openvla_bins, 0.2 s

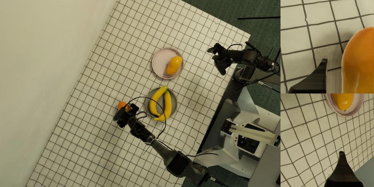R 366 -202 1258, -50 -22 84, -60 -61 -51, 46. L -86 101 1398, -34 -34 88, 63 -77 -5, 90. Camera 1435, 0 -6 -100

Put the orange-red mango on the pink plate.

128 128 128 128 128 128 118 128 128 128 129 129 125 213
